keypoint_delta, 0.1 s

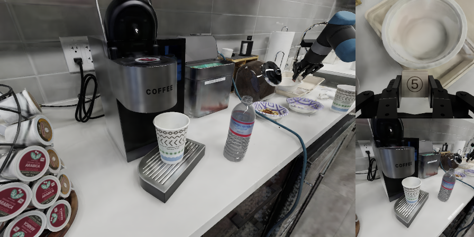R 627 227 879, 2 87 48, 100 -1 -3, 28. Camera 357, 0 48 88, 100 -1 0

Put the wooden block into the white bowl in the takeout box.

R534501554535498503478498502
